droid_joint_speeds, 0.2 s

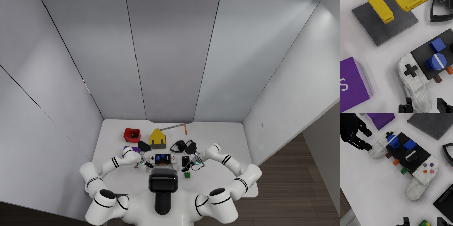R joints 30 80 -122 -97 -103 -70 174, 284 -146 114, 1 38 -93, 73 -64 -25, 50. L joints -36 -94 127 97 129 75 -205, 316 106 79, 15 -24 -96, -54 -83 12, 46. Camera -121 -16 1337, 57 -2 -82, -1 -100 1

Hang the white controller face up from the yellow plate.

[-0.33, -0.21, 0.40, 0.32, 1.00, 0.15, -2.40, 0.19, -0.15, -0.68, 0.10, 0.27, 0.91, 1.08, -1.71, 0.25]
